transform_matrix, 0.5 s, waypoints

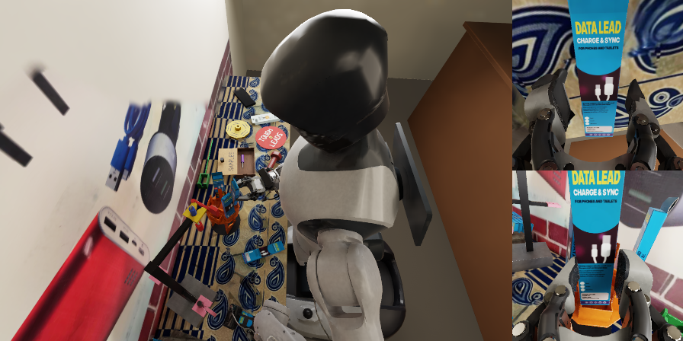R 287 -88 222, 81 54 21, 50 -84 21, 41. L 165 312 13, 15 -4 -99, -26 -97 0, 60. Camera 168 380 1055, 5 -57 -82, -100 -9 0
right matrix: -0.291 0.505 0.813 0.287 0.061 -0.838 0.542 -0.088 0.955 0.207 0.213 0.222; gripper: 0.041
left matrix: 0.954 -0.260 0.150 0.165 -0.257 -0.966 -0.039 0.312 0.155 -0.002 -0.988 0.013; gripper: 0.060

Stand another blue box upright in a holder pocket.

right matrix: -0.290 0.504 0.814 0.287 0.037 -0.844 0.536 -0.086 0.956 0.186 0.226 0.211; gripper: 0.036
left matrix: 0.954 -0.260 0.150 0.165 -0.257 -0.966 -0.040 0.312 0.155 0.000 -0.988 0.013
